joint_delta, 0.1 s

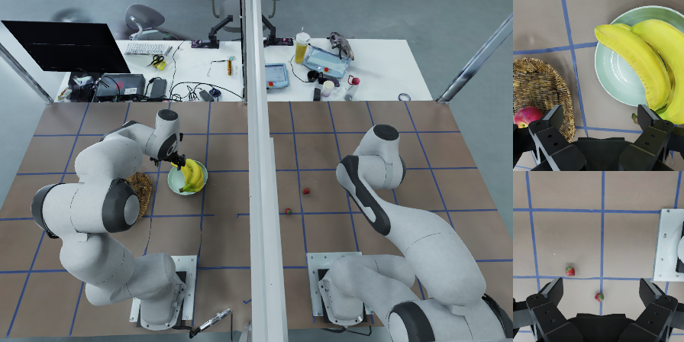R joints 1 -40 -1 -154 -1 113 45, 329 -372 321, -1 -1 -100, -100 -1 1, 85. L joints 16 6 -20 -131 20 128 -59, 489 375 179, -11 24 -96, -10 -97 -23, 85. Camera -101 12 1244, 47 -3 -88, -2 -100 2

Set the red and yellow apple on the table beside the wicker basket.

L557404548368458618856501
